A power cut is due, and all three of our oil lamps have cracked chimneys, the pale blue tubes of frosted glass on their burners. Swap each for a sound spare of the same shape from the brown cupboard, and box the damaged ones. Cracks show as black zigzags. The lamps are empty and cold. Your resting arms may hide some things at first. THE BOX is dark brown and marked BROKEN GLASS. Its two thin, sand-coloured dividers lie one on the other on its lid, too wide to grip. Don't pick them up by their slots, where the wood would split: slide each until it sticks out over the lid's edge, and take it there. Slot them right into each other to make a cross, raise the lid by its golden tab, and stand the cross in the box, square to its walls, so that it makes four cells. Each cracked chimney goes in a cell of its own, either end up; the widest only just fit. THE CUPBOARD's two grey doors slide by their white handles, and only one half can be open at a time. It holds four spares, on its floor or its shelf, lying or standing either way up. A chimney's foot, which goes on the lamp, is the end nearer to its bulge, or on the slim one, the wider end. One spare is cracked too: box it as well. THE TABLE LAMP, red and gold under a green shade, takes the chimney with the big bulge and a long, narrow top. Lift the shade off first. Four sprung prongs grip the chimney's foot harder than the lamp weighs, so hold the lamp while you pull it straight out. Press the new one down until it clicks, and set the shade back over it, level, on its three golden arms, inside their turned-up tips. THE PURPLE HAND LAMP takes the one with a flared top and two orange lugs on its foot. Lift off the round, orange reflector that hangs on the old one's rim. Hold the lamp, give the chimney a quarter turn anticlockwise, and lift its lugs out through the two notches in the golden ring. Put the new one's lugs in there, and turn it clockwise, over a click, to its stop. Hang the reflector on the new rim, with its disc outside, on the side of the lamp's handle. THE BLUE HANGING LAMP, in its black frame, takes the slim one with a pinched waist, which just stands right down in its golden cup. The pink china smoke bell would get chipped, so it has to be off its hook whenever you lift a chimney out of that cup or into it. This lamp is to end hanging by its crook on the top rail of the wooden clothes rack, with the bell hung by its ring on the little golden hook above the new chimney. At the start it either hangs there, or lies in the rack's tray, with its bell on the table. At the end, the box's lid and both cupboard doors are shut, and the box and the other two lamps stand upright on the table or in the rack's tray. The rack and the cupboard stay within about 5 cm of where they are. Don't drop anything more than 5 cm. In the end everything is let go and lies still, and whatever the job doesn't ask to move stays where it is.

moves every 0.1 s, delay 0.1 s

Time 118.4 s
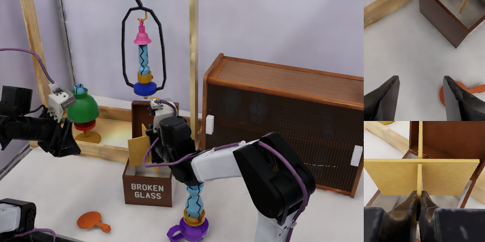C533 R480671480461520590592502539004 L429666475564550558567500426045

R499524500497504498497
R499525499497504498497
R497525498497504498497
R496524497497504499497
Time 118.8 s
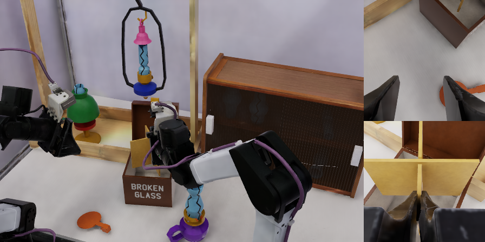C533 R481674481465520592594500535004 L429666475564550558567500426045

R496524497496504499497
R497525497496505499497
R497524497496505499497
R496525496496505500497
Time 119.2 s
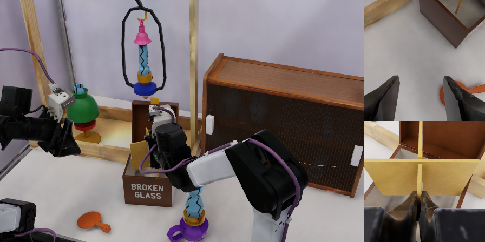C533 R481676481469520593595500531004 L429666475564550558567500426045

R497526496496505500497
R497525496496505500497
R497525496497506500497
R497525496497506499497
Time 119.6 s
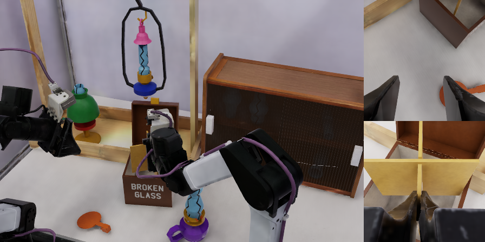C533 R480679480473520594596500527004 L429666475564550558567500426045

R497525496497506499497
R498525497496506499497
R499525497496506500497
R498524496496505500497
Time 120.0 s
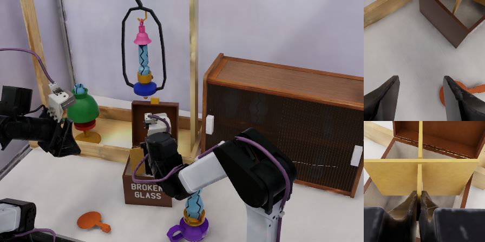C533 R480682480478521595597500522004 L429666475564550558567500426045

R498524496497505500497
R498524496497505500497
R498524496497504499497
R499525496496504499497
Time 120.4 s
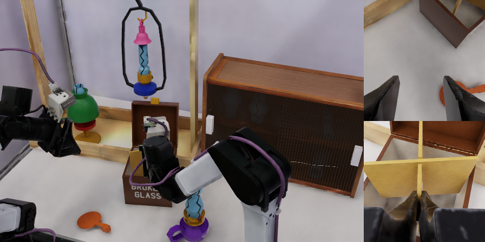C533 R479684480481520596598501520004 L429666475564550558567500426045

R500526496496505499497
R500526496496505499497
R500527496496505499497
R500527496497505498497
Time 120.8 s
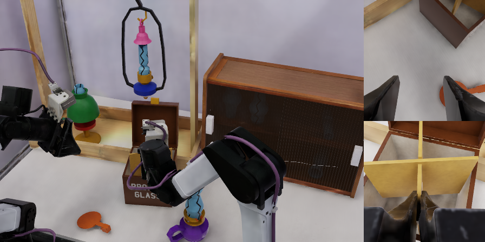C533 R479686480484520596599501517004 L429666475564550558567500426045

R501523496497504499497
R501521496497503498497
R502519496497502499497
R502518496497502498497
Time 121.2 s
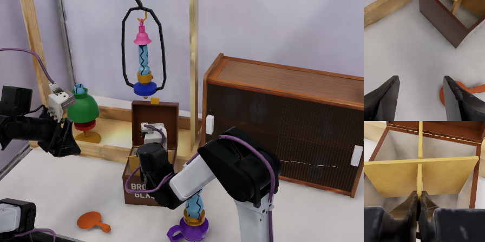C533 R478688480485520597599501515004 L429666475564550558567500426045

R502518496497502498497
R502517497496502498497
R502517497496502498497
R501512497497501499497
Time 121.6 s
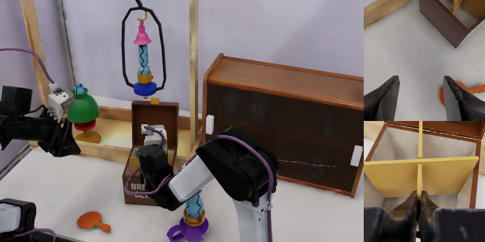C533 R479690480487521597599501513004 L429666475564550558567500426045

R501508497
R500505497
R499503498
R499502498
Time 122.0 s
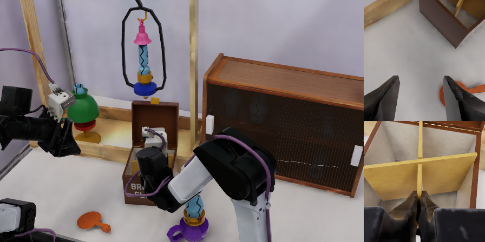C533 R479691480488522597599502512004 L429666475564550558567500426045

R499502498
R499503499
R499502499
R499502499
R499502499
R499503499
R499503499
R499502499
R500502499
R499502499
R499502499
R500500500500500500497
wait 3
R500500500500500500519
R500500500500500500519
R500500500500500500517
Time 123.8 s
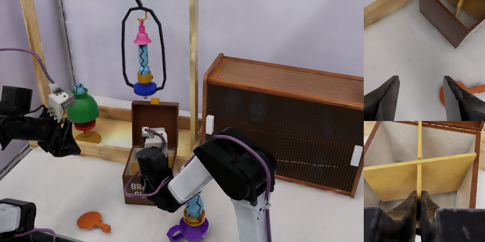C533 R479691480489522597599501511020 L429666475564550558567500426045

hold
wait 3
R499500501496499500500
R500501502492499499500
R499501502487499498500
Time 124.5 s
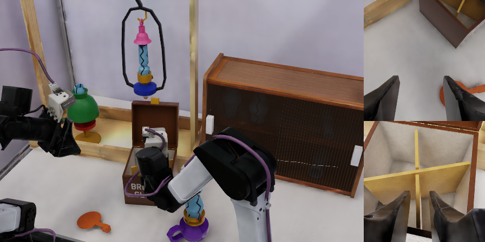C533 R479691480489525596599501511021 L429666475564550558567500426045

R500501502484499498500
R502500502483500498500
R504499502483501499500
R505498501484501499500
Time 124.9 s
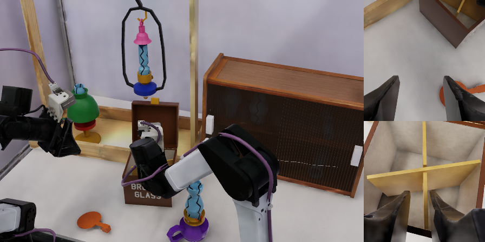C533 R477692480488540591599499514021 L429666475564550558567500426045

R505497502485502500500
R505496502486502500500
R505496503487502500500
R505496505488503499500
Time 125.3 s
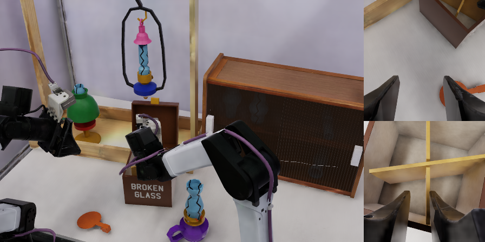C533 R476692478487554583599500516021 L429666475564550558567500426045

R505496507488503500500
R505497509489504500500
R505496510490504500500
R505496510491504500500
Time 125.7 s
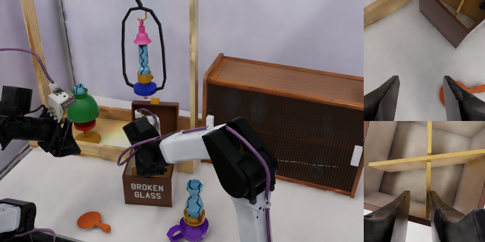C533 R476693477488565575599499516022 L429666475564550558567500426045

R505495510492504500500
R505494510496504501500
R505494510499504501500
R505493511501504502500
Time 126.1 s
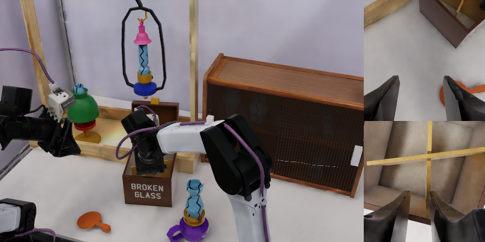C533 R477693477489571570599500515022 L429666475564550558567500426045

R505493511502504502500
R505494511502504501500
R503493511503503501500
R501493511504503502500
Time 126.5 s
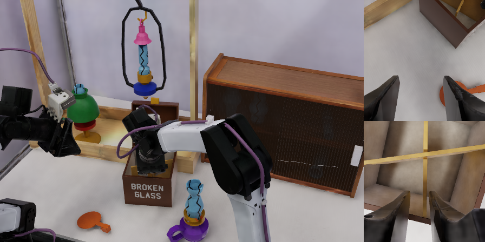C533 R478693478491572569599500514022 L429666475564550558567500426045

R500492510504502502500
R499493508504502502500
R498493507504501501500
R498494506504501501500
